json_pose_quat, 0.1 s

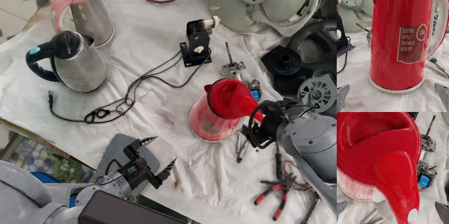R 375 -152 271, 44 30 -84, 80 -55 22, 82. L 228 55 157, 83 -42 -35, -45 -89 0, 82. Camera 97 -5 942, 30 11 -95, 34 -94 0
{"right": {"position": [0.375, -0.152, 0.271], "rotation": [0.023, -0.836, -0.473, -0.278], "gripper": 0.082}, "left": {"position": [0.228, 0.055, 0.157], "rotation": [0.134, 0.801, -0.190, 0.553], "gripper": 0.082}}

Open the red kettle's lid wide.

{"right": {"position": [0.382, -0.137, 0.277], "rotation": [0.019, -0.829, -0.505, -0.238], "gripper": 0.083}, "left": {"gripper": 0.083}}
